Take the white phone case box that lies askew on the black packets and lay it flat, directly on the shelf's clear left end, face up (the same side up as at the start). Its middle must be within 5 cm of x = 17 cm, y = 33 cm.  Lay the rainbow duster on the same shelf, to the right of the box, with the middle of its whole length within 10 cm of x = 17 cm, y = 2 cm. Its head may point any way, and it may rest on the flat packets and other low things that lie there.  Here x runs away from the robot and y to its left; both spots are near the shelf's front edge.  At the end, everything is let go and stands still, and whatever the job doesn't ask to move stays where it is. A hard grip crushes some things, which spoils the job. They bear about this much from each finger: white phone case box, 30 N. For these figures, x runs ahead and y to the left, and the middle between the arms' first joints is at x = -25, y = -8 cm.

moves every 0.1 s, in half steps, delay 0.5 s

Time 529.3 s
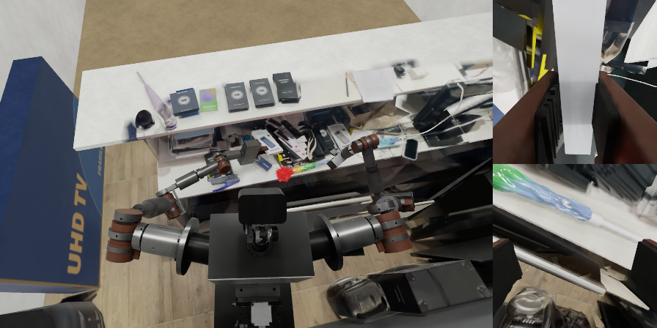C562 R617807416500596528577482562072e654781345 L521802431585536537529407524017e398783356

hold
L493500502e494500500
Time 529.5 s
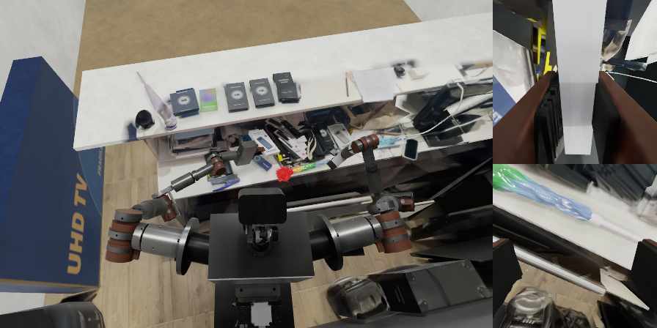C562 R617807416500596528577482562072e654781345 L520802430585536537529407523017e396783355

L475502504506500503500e475498501
L451500506511500502500e446494502
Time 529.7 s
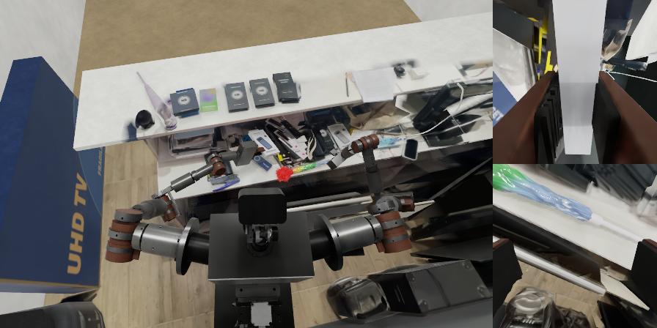C562 R617807416500596528577482562072e654781345 L520802430585537537530407523017e396783355

L429502506516500501500e421488500
L411502502518502501500e400480500
L396500491520504502500e384470496
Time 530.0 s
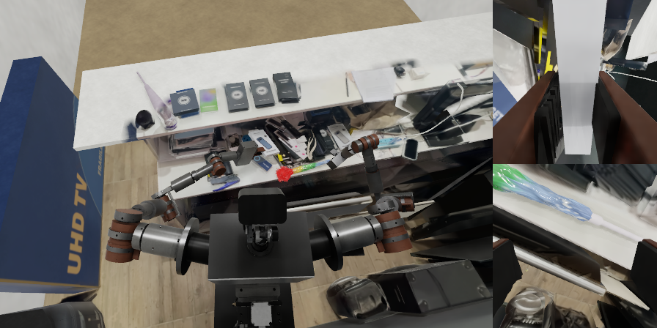C562 R617807416500596528577482562072e654781345 L518802430585536538530407522017e395783355

L390496477520508502500e372456494
L387494463519510504500e369442491
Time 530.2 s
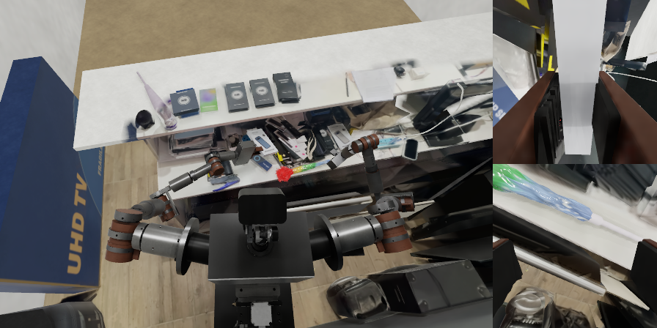C562 R617807416500596528577482562072e654781345 L514801431585535539530407519017e390782355

L385488454516512504500e369430485
L387484439514514502500e375418482
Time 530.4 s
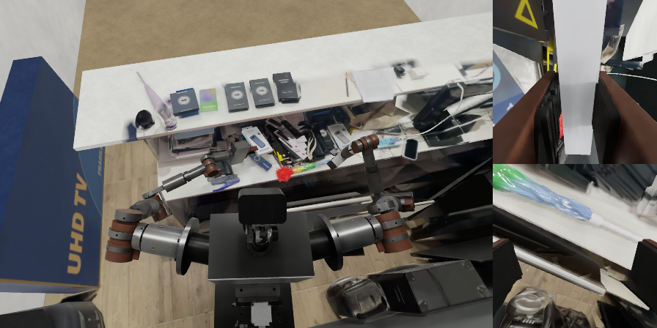C562 R617807416500596528577482562072e654781345 L503800431586531541530405510017e377780355

L393478431510514501500e383408479
L401480422506516503500e396400477
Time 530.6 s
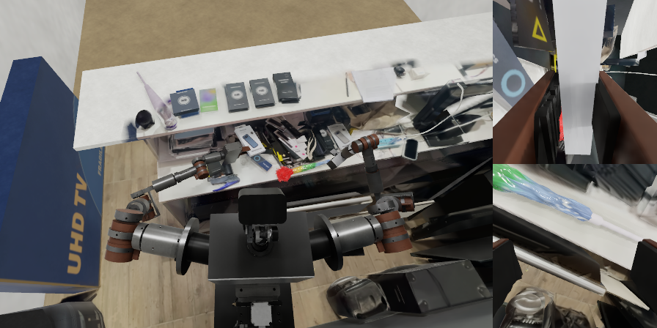C562 R617807416500596528577482562072e654781345 L491799428587528541530405502017e364775354

L409476424504514501500e411400478
L419472428501512501500e426402477
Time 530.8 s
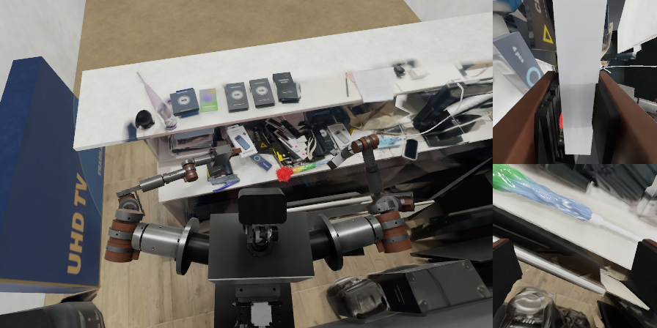C562 R617807416500596528577482562072e654781345 L483798424588527539531405495017e353769353

L432474435499510501500e443410480
L447476445497508500500e458424483
